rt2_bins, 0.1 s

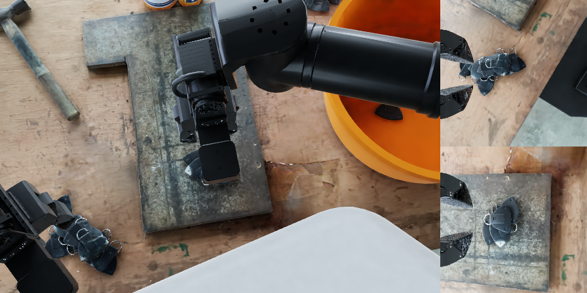R 411 -12 69, 1 0 -100, -2 100 0, 36. L 280 247 113, 0 1 -100, -51 86 1, 32. Camera 144 12 839, 30 -5 -95, -17 -99 0

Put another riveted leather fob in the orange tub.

0 127 128 127 128 129 128 153 128 128 128 128 128 128 164
